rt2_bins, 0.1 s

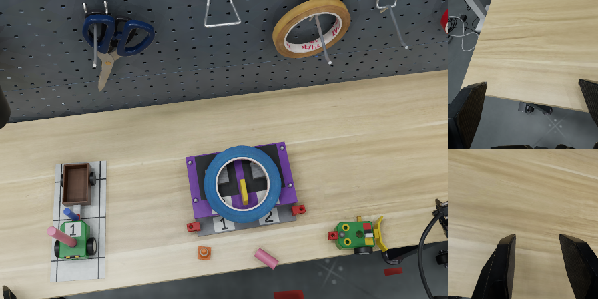R 261 -308 51, 76 0 -65, 17 -97 20, 37. L 183 411 44, 69 41 -59, 27 -91 -31, 82. Camera 107 55 787, 35 -3 -94, -10 -100 0

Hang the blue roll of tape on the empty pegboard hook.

0 131 140 131 126 131 137 142 128 128 128 128 128 128 0
